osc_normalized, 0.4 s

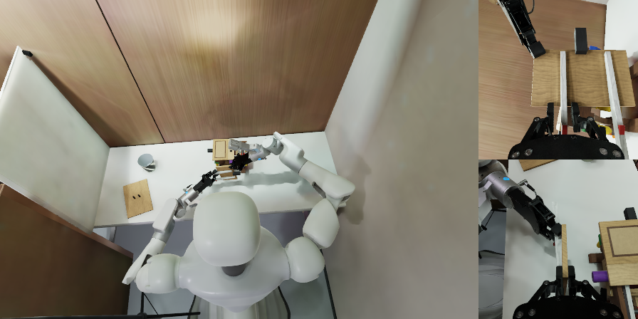R 492 -9 218, 6 75 -66, 99 -10 -3, 7. L 487 76 163, 63 -77 11, -6 -19 -98, 22. Camera -136 -29 1298, 52 -2 -85, -7 -100 -3

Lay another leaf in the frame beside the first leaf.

[0.000, 0.000, 0.000, 0.000, 0.000, 0.000, 1.00, -0.057, 0.064, -0.002, 0.000, 0.000, 0.000, 0.34]
